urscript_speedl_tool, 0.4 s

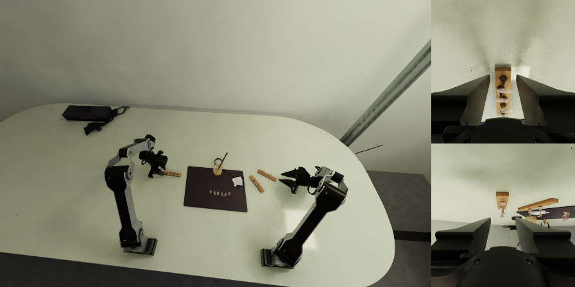R 386 850 453, -74 52 43, -51 -1 -86, 38. L -279 886 501, 26 96 -4, 14 0 99, 36. Camera 905, 2 78 63, 100 -3 0

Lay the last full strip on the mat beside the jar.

speedl(in_tool([0.000, 0.000, 0.000, 0.00, 0.00, 0.00]), a=5) # right
rq_move(144) # right
speedl(in_tool([-0.001, 0.000, -0.002, 0.01, 0.00, 0.01]), a=5) # left
rq_move(255) # left
